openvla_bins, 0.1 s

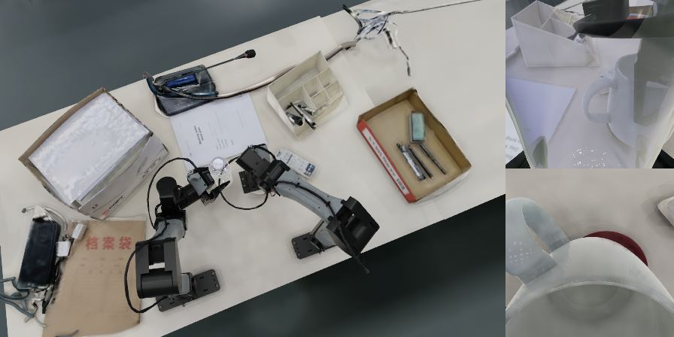R 26 28 1274, -10 2 99, 96 -25 10, 92. L -100 22 1241, 80 -49 34, 57 79 -20, 58. Camera 1331, 0 -23 -97

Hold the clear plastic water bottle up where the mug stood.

127 127 127 129 127 129 255 128 128 128 128 128 128 98
